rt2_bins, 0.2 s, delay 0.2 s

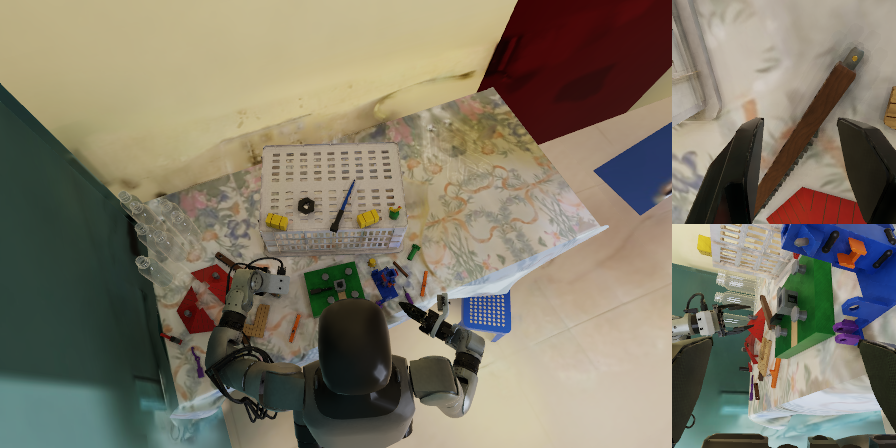R 201 -159 93, 61 77 -18, 6 -28 -96, 82. L 304 223 69, 26 -16 -95, -94 18 -29, 41. Camera -43 47 1163, 43 -3 -90, -6 -100 0

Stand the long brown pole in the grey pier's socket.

0 128 128 128 128 128 128 0 129 133 127 140 127 124 127
